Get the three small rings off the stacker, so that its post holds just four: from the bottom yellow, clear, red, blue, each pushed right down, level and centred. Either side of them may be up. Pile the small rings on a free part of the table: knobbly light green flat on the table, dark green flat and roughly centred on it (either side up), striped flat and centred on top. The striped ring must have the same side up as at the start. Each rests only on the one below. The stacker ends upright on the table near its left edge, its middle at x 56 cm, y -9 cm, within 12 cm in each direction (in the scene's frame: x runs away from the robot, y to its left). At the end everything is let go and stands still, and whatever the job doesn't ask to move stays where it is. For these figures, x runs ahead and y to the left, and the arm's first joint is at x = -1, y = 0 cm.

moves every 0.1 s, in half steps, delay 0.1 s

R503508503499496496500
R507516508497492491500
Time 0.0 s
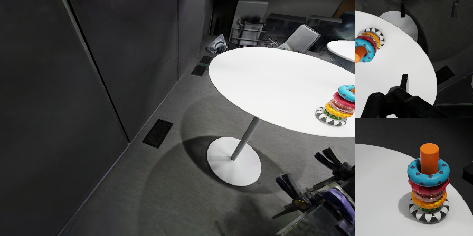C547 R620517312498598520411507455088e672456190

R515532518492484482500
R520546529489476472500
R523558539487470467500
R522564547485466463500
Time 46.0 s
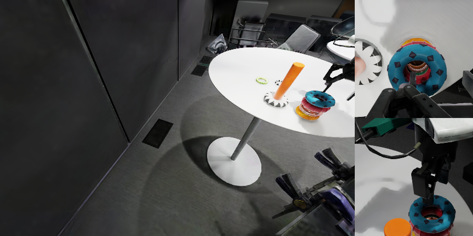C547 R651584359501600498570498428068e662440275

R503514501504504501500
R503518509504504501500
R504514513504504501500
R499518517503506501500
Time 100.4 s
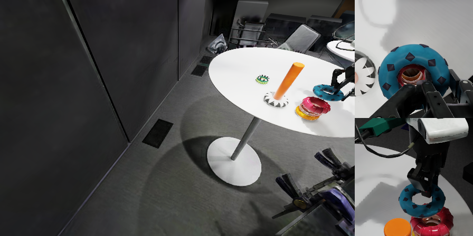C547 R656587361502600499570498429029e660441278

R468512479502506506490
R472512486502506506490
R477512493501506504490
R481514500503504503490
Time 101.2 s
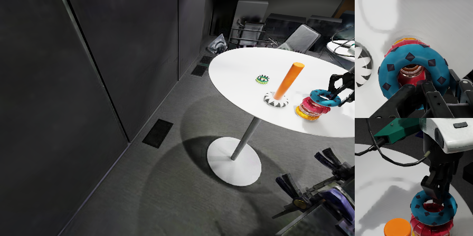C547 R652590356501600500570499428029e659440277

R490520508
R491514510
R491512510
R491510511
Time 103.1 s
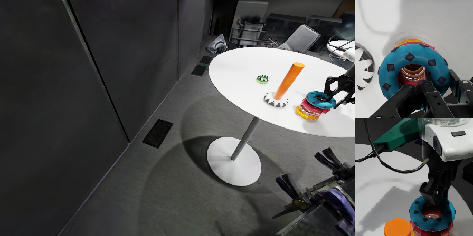C547 R651593357500600500569500427029e660442280

R501502502498500501529
R500500500500500500527
R499484498500500500518
R499468498498500501509
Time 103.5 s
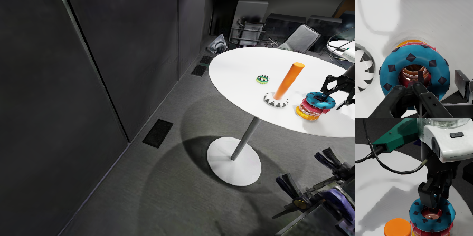C547 R651594358500600500568500427053e660442280

R492436494503500497500
R483406487506500492500
R463418470515498480510
R448444452524498471510
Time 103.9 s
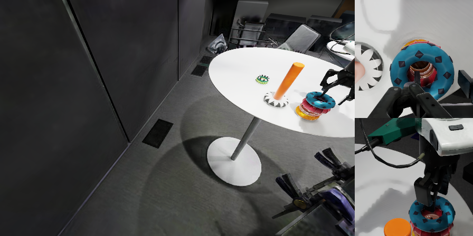C547 R649588360501600503568502427058e658440277

R437474437530500463516
R427494434534500463507
R428500438537502465513
R429500446539502466506
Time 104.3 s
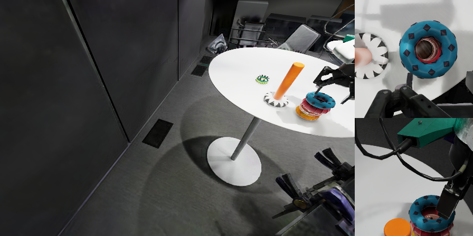C547 R639584355519597516569498428076e650437270

R439506457539502464510
R450510464540504461505
R468524481540504461506
R485540492538502462500
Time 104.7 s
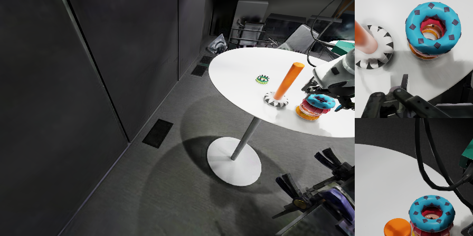C547 R630586349536587534569499428087e645437271

R502558506535502465500
R509572514533502466500
R513580519531504466500
R510582518530504469500
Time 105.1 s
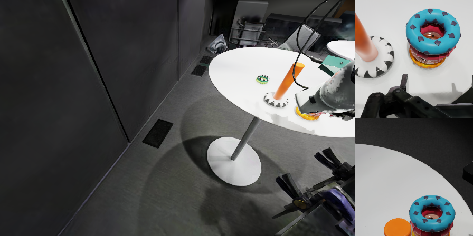C547 R630590349550571549570500428088e642441280

R509570514521504476500
R508562510518502479500
R510550511515502482500
R512538511515502482500
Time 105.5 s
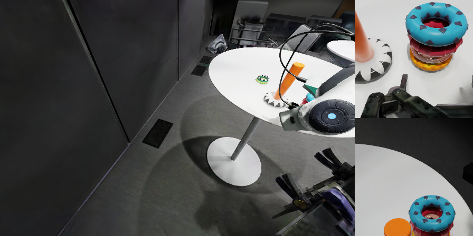C547 R631600351559557557569501428088e637454297

R511532507514502485500
R508524504510502486500
R507520502509502489500
R508518504509502489500
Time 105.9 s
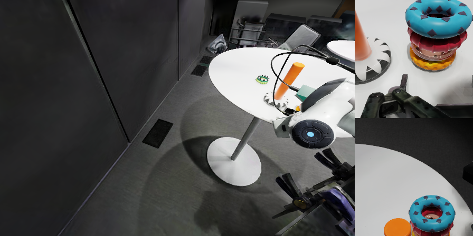C547 R632605352563548561569501427088e632462304

R509516503509500489500
R509518501509500489500
R508512499507500489500
R506508498504502492500
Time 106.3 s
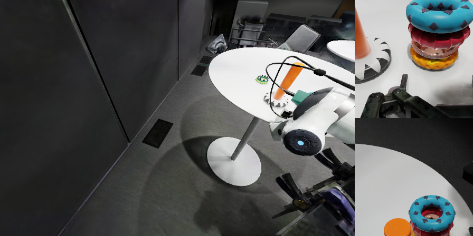C547 R633608353566542563569501428088e629468307

R505502496
R505496496
R507494496
R509494495
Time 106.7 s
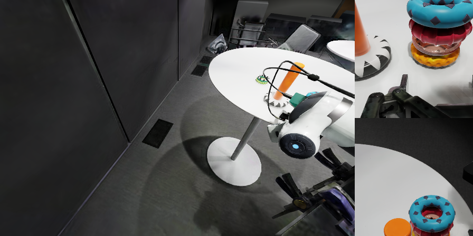C547 R632610354566540563569501428088e628470309

R506494494
R506496492
R504498492
R504498492
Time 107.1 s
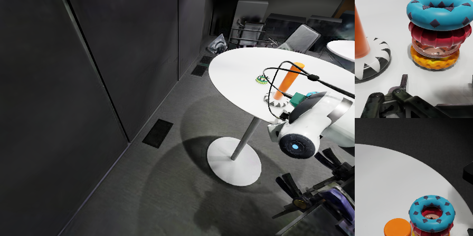C547 R633609354567539563569501427088e628470309

R504498492
R502498493
R501498496
R499496498
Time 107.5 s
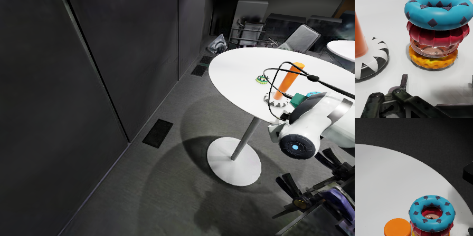C547 R633609353567539563568500427088e628470309

R499496498
hold
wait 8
R511502515
R523508530
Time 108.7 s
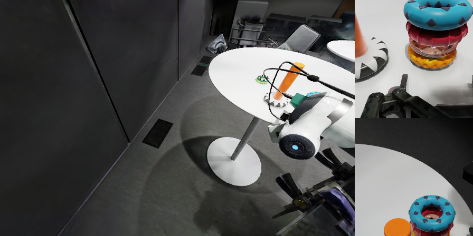C547 R633609353567539563568500427088e628470309

R538510544
R546514554
R536516549
R530520547495496504500
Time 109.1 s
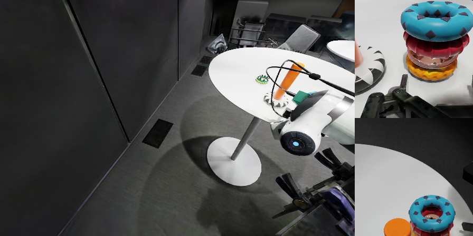C547 R638608356569536563567500426088e629470309

R525520542493496504500
R519518538493494504500
R516518535493494504500
R515518533493494504500
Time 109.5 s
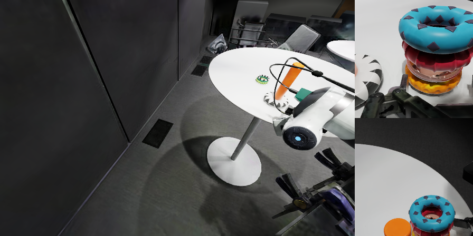C547 R642608360569536562567501425088e631470309

R512518530493494504500
R512518530495494504500
R514518529495494504500
R514520529493496504500
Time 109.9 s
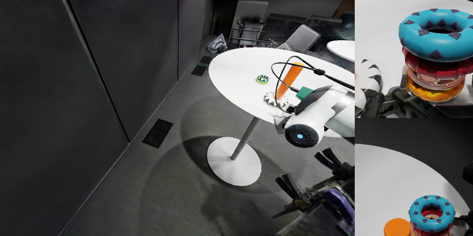C547 R644608362569536563567501426088e632469310

R510518524493496504500
R506516519493496504500
R503516516493494504500
R503516514493494504500
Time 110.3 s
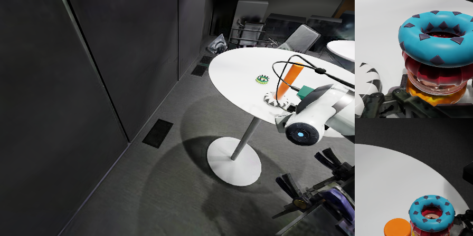C547 R645608363569536562567501425088e633469310

R503516514493494504500
R503516514493494504500
R503516514492494503500
R503516514492494503500
R504514513494496502500
R503510509
R500506506
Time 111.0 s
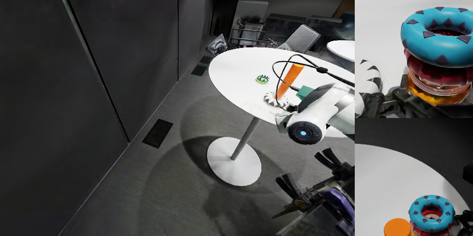C547 R645609364568538563568500427088e634469310

R497504503
R496502501
hold
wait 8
R497502499500500500460
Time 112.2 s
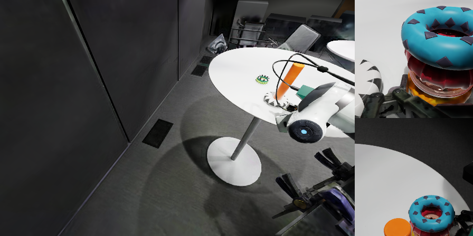C547 R646610365567539563568500427088e634469310

R499502498500500500460
R500502500500500500460
R502502499500500500460
R502488499500500500460
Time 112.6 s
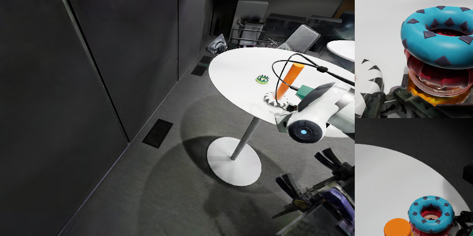C547 R645610365567539563569500427086e634469310

R502476499
R502446499
R501418497
R503376497
R507344489
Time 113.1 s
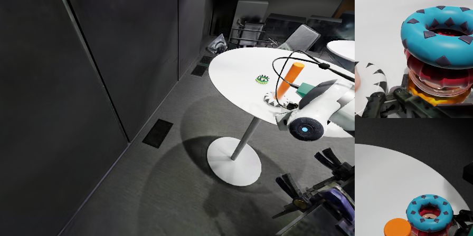C547 R645606367566539564569500428086e634466307

R509320484
R515356480
R520354477
R519352475
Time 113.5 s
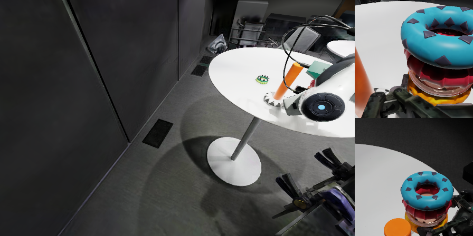C547 R643587368566539564570501428086e636452294

R516340480
R490340501
R467348522
R450394534
